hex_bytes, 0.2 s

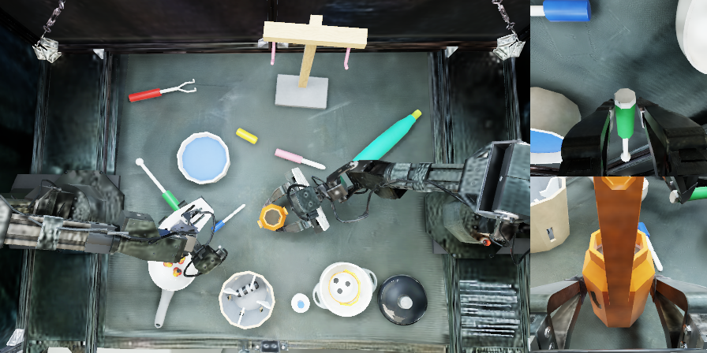R -1 795 -5, -81 41 -42, -45 0 89, 56. L -220 796 5, -20 95 24, -75 1 -66, 20. Camera 843, -3 99 11, 100 3 0

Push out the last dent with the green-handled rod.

800800800800800800C5F7EF7736F388E7F2727FFF
